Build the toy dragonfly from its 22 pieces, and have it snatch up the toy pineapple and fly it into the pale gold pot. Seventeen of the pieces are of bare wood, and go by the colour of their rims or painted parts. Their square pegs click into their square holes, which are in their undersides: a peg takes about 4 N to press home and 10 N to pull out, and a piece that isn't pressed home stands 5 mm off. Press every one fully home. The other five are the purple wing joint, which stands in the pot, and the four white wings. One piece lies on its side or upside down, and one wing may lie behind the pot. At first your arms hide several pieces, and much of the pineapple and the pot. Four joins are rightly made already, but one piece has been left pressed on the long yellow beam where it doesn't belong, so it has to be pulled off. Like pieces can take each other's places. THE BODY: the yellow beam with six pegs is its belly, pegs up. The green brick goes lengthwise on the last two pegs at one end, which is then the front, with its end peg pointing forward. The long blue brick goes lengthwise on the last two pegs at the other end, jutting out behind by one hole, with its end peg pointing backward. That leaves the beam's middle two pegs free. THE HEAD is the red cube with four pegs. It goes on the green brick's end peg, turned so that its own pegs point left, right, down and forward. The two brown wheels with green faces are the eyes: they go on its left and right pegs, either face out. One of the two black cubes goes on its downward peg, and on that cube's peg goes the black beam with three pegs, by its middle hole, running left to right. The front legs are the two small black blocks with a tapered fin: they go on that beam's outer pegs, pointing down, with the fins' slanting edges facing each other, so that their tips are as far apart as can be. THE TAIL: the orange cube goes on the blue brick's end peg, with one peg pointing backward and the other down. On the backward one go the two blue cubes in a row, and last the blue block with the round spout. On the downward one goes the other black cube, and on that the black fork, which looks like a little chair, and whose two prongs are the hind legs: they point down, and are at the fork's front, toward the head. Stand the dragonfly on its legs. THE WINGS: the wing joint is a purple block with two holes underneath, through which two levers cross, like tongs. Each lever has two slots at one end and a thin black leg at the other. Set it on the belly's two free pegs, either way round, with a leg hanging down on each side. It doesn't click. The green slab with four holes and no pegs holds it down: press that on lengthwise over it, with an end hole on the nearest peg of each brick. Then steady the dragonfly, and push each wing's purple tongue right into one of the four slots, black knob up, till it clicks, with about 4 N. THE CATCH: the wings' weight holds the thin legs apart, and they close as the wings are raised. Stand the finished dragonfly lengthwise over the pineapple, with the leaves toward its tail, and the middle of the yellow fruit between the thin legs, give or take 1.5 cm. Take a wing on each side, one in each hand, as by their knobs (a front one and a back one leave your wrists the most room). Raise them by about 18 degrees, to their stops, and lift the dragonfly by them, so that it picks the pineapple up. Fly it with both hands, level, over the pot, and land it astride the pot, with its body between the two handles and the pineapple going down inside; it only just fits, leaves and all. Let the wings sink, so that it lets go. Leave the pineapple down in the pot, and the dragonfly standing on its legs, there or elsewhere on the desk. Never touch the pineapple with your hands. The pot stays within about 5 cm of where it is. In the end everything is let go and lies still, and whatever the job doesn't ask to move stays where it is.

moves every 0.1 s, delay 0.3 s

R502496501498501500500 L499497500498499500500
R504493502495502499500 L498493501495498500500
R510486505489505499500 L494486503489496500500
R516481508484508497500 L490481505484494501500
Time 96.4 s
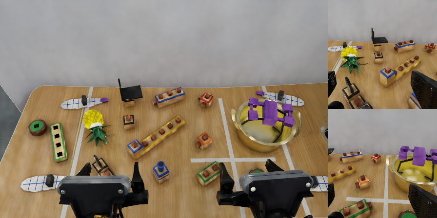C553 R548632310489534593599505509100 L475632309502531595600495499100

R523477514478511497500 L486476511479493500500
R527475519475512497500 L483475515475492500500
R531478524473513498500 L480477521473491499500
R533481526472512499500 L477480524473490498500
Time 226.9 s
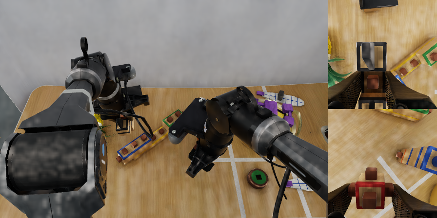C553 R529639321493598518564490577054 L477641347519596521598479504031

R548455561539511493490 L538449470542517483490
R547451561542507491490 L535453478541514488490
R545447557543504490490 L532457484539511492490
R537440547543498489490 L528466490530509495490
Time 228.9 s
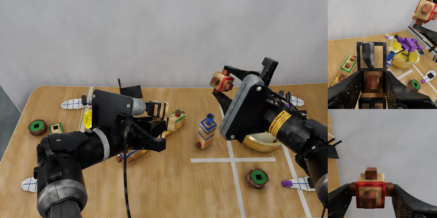C553 R531604344443521580530415544053 L500616327566546560575462447031

R466539483489486501490
R478524488493491501490
R486513492495495501490
R492506495497497501490
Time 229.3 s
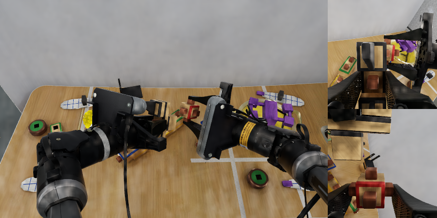C553 R516623340428534561518425563053 L501615327566545560575462446031

R495504497498498502490
R496504498
R496504497
R496503497
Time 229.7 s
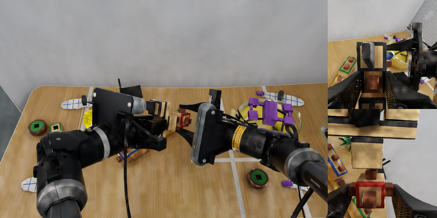C553 R512626338425536556514427567054 L501615327566545560575462446031

R496502497
R497501498
hold
hold
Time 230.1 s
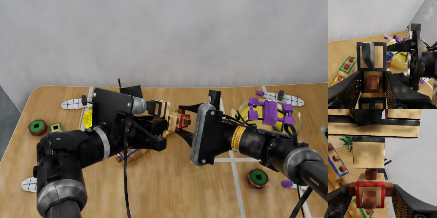C553 R512627337425536555514428568054 L501615327566545560575462446031

hold
hold
L500499499
hold
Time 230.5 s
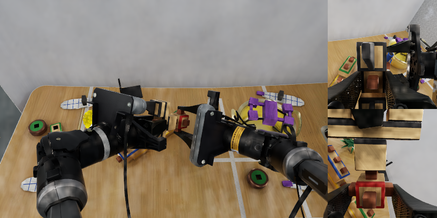C553 R511627337424536554515428568054 L501615327566545560575462446031

L500498498
L500498499
L499499499
hold
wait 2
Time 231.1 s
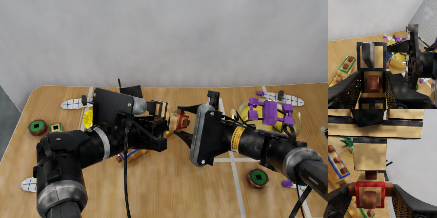C553 R511627337424536554515428568054 L501615326566545559575462446031

hold
hold
hold
hold
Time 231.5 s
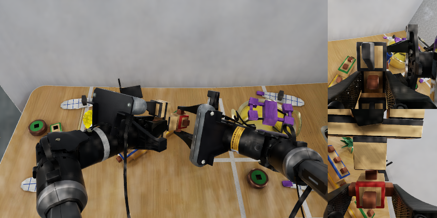C553 R511627337424536554515428568054 L501615326567545559575462446031

hold
L501501500
L502502501
L502502502
L502504503
L502504504
L502505504
L503506504
L502506504
L501505503
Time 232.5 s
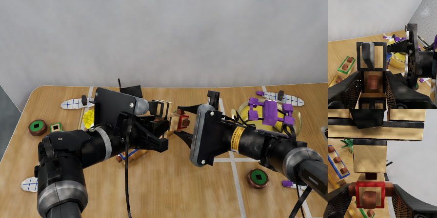C553 R511627337424536554515428568054 L502615327567545559575463445031

R499499499 L500504502
R499499499 L500505502
R499499499 L500505502
R499499499 L500505502
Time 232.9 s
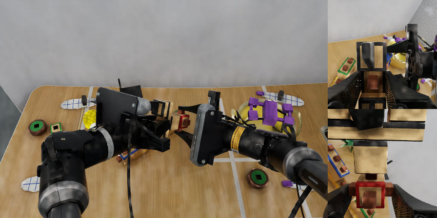C553 R512628337425537555515428568054 L502615327566545560575464445031

R499499499 L500504501
R498499499 L500502501
R498499498 L500502501
R498499498
R498498498
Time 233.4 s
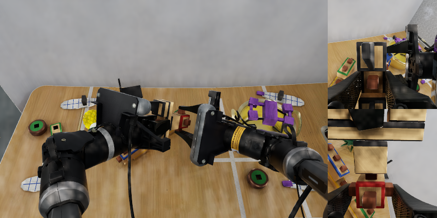C553 R512628337425537555515428568054 L502615327566545560575463445031

R498498498
R498498498
R498498499 L497498498
R498498499 L494495496
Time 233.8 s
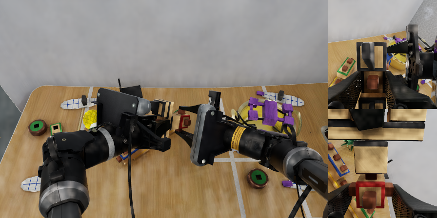C553 R512628337425537555515428568054 L502615327566545560575463445031

R498498499 L494495495
L495494494
R504502502 L497495496
R506503504499503498490 L498495498
R506503504499503498490 L499496498
R505503504499503498490 L499496499
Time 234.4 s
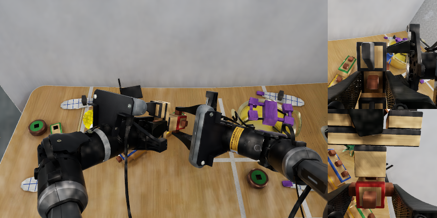C553 R510627336422535552514428568054 L501615326566545560575461446031

R505502504500503498490 L499496499
R504502504 L499496499
R503501503 L499496499
R502500502 L500497499
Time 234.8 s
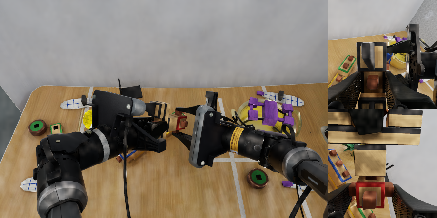C553 R510627336423536553514429569054 L501615326567545560575461446031

L501497499
L501498499
L501498499
hold
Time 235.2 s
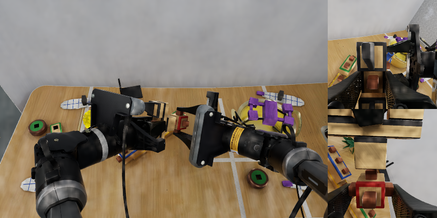C553 R511628336424537554514428568054 L500615326566546559575462446031

hold
hold
hold
hold
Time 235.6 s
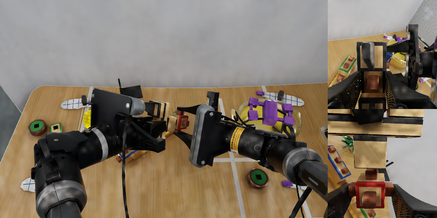C553 R511628337424537554514428568054 L500615326566545559575462446031

L501501501
L502501501
L502502502
L502503503
L502504504
L502505504
L502506504
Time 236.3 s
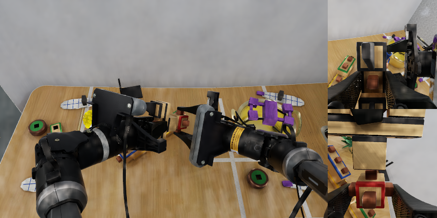C553 R511628337424537554514428568054 L501615326567545559574462445031

L502507504
L501506504
L500506503
R498499499 L500505502
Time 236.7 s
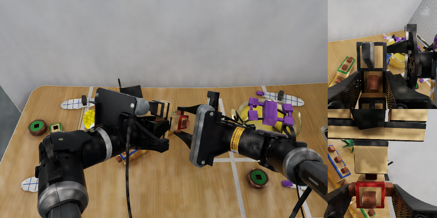C553 R511628337425537554514428568054 L502615326567545559575463445031

R498499499 L500506502
R498499499 L500506502
R498500499 L500506502
R498500499 L499505501
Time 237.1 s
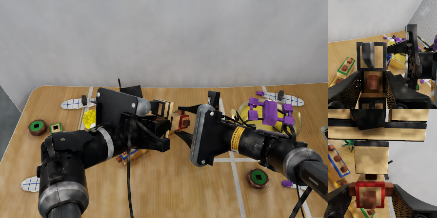C553 R512628337425537555514428568054 L502615327566545560575463445031

R498499498 L499504501
R498499498 L499503500
R498499498 L499503500
R497499498 L499502500
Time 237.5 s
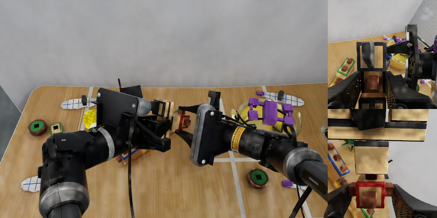C553 R512628337425537555514428568054 L502615327566544560575463445031

R497499498
R497499498
R498499498
R498499498 L497498498
R498499498 L494495496
R498499499 L495494494
R503502502 L497493495
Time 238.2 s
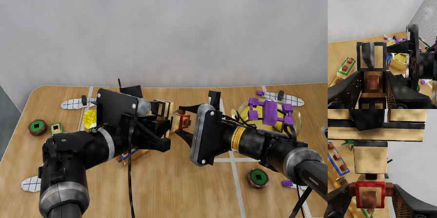C553 R512628337425537555514428568054 L502615327566545560575463445031

R505503503 L498495496
R505503503 L499496497
R505503503 L500496498
R505503503 L500496498
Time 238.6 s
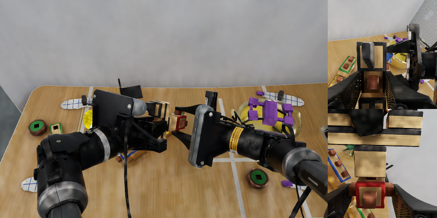C553 R510627336423535553514428568054 L501615326566545560575462446031

R505503503 L500496498
R504503503 L500497499
R503502502 L501497499
L501496500
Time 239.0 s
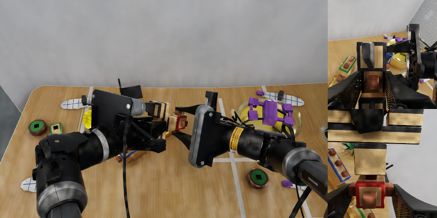C553 R510627336423536553514428568054 L500615326566545560575461446031

L501496500
L501496500
L501497501
L501498501
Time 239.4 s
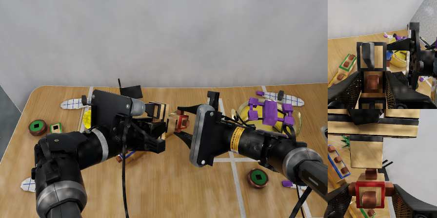C553 R511627337424536554514428568054 L500615326566546559575461446031

hold
hold
hold
hold
hold
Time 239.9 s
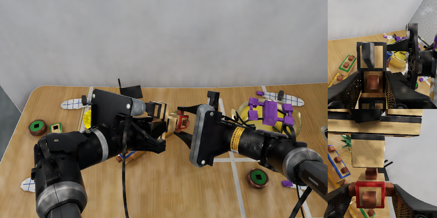C553 R511627337424536554514428568054 L500615326566546559575462446031

hold
hold
L500501501
L501502501
L501502502
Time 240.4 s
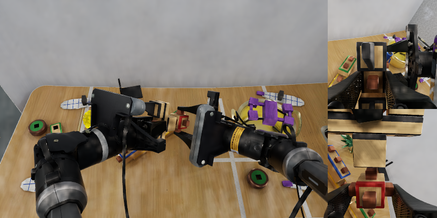C553 R511627337424536554514428568054 L500615326566545560575462446031

L502503502
L502504502
L502505502
L502506502
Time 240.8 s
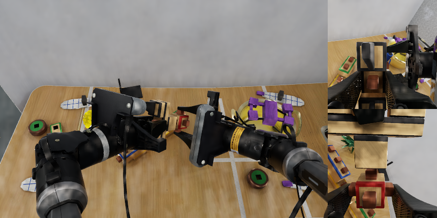C553 R511627337424536554514428568054 L501614326566545560575462446031

L503508502
L503509502
L502508502
L501507501
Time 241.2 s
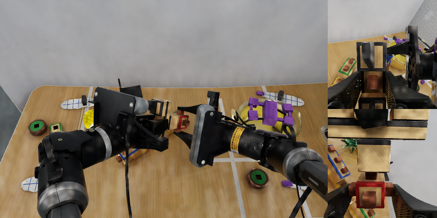C553 R511627337424536554514428568054 L501614327566545560575463445031

R498499499 L501506500
R498499499 L500506500
R498499499 L500506500
R498499499 L500506500
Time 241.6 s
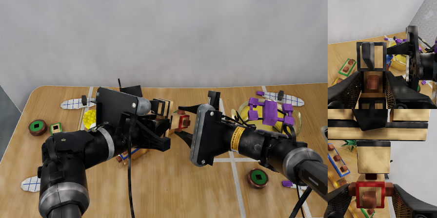C553 R512628337425537555515428568054 L502615327566544561575464445031

R498499499 L500505499
R498499499 L500504499
R498498499 L500504499
R498498499 L500503499
R498498499 L500503499
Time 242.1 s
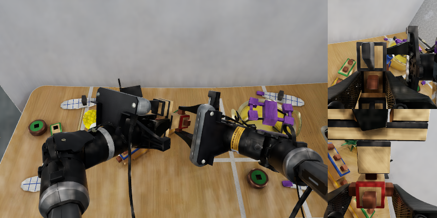C553 R512628337425537555514428568054 L502615328566544561575464445031

R498498499 L500503499
R498498499 L500502499
R498498499 L500502499
R498498499 L500502499
R498498499 L500502499
R498498499
R499498499
R499498499
R499498499 L497498497
R499498499 L495496495
R499498499 L495495495
L496494495
R504501503 L497493498
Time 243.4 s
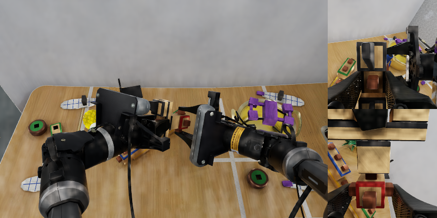C553 R512628337425537555514428568054 L502615327566544561575462446031

R506503505499503498490 L499494499
R506503505499503498490 L499494499
R506502505500503498490 L500494500
R506502505500503498490 L500494500
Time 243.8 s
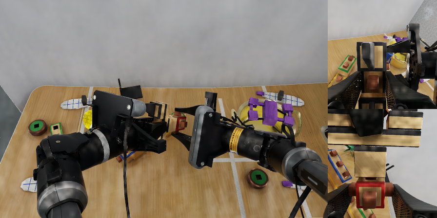C553 R510627336422535552513428569054 L501616326566545560575461446031

R505502505500503498490 L500494500
R505502505 L499495500
R504502504 L500495500
R502501502 L500496500
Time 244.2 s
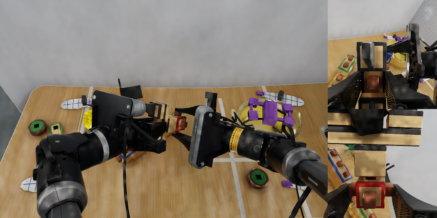C553 R510627336423536552513429569054 L500616326567545559575461446031

L501496501
R499503497 L501495502
R499503497 L500495502
R499503497 L500496502
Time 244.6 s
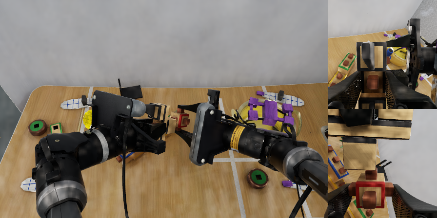C553 R511627337425536555515428568054 L500616325566547558575461446031

R499503497 L500496502
R499503497 L500498501
R499503497
R499502498
